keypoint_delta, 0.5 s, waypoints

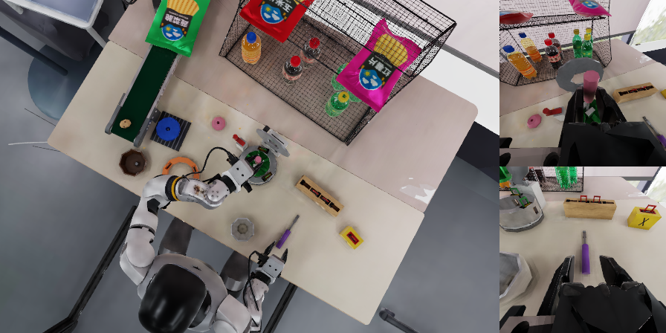R 94 1215 -138, 47 51 72, 83 0 -55, 37. L 25 1070 118, 70 39 60, 64 2 -77, 16. Camera 1268, 0 100 9, 100 0 0

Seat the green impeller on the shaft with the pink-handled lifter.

R499501500498498503505498498 L501527504490498514510499489
